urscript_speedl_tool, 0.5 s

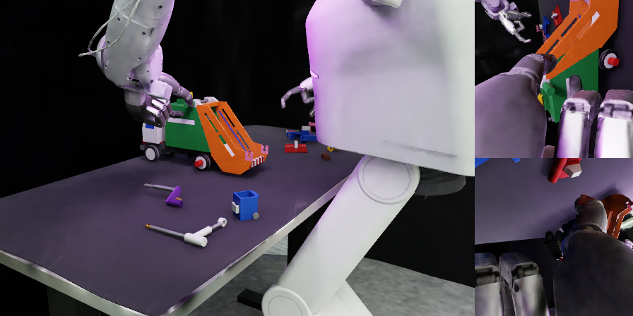R 205 229 1433, -41 85 -34, 77 13 -62, 91, tips -52 -43 201, -53 -150 200, -18 -75 99, 1 -78 91, 19 -87 80. L -121 155 1003, 78 44 45, -62 67 41, 26, tips -43 78 196, -41 112 196, -17 75 101, 3 76 93, 21 82 84. Camera 338, 0 26 97, 100 0 0

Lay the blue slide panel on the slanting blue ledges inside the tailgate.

speedl(in_tool([0.052, 0.002, -0.010, 0.05, -0.06, 0.20]), a=5) # right
rq_move(1) # right
set_thumb([0.000, 0.000, 0.000]) # right
set_index([0.000, 0.000, 0.000]) # right
set_middle([0.000, 0.000, 0.000]) # right
set_ring([0.000, 0.000, 0.000]) # right
set_little([0.000, 0.000, 0.000]) # right
speedl(in_tool([0.000, 0.000, 0.000, 0.00, 0.00, 0.00]), a=5) # left
rq_move(179) # left
set_thumb([0.000, 0.000, 0.000]) # left
set_index([0.000, 0.000, 0.000]) # left
set_middle([0.000, 0.000, 0.000]) # left
set_ring([0.000, 0.000, 0.000]) # left
set_little([0.000, 0.000, 0.000]) # left
